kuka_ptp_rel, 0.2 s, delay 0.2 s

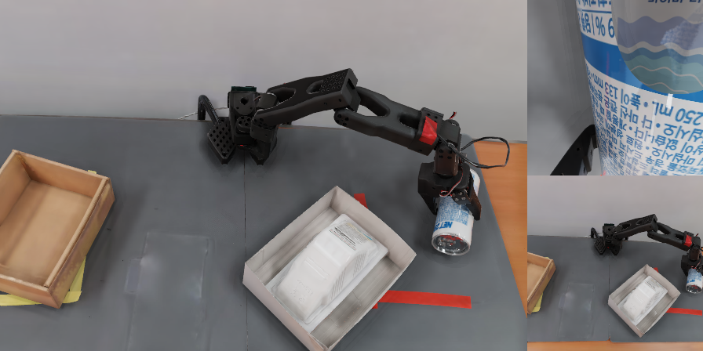R joints -69 50 -46 67 2, 119 306 43, 14 30 -94, 35 88 33, 50. Camera 492 -42 686, -55 9 -83, 3 100 9

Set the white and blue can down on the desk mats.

PTP_REL {A1 6.23, A2 -18.29, A3 13.11, A4 6.75, A5 5.04}
GRIP(30.4)
